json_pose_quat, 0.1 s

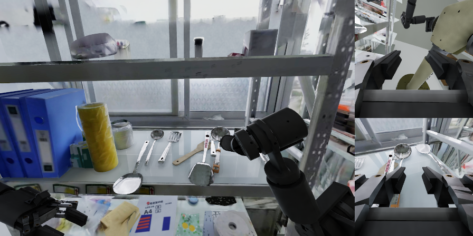R 648 -208 100, 84 -26 -47, -32 -95 -5, 34. L 363 269 37, -25 -95 -19, -92 17 36, 54. Base. Camera 106 1 403, 95 3 -32, 2 -100 -2
{"right": {"position": [0.648, -0.208, 0.100], "rotation": [0.063, 0.845, -0.151, 0.509], "gripper": 0.034}, "left": {"position": [0.363, 0.269, 0.037], "rotation": [0.567, 0.577, -0.513, 0.287], "gripper": 0.054}, "base": [0.000, 0.000, 0.000]}

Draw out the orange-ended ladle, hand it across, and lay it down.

{"right": {"gripper": 0.035}, "left": {"gripper": 0.055}, "base": [-0.002, -0.010, -0.005]}
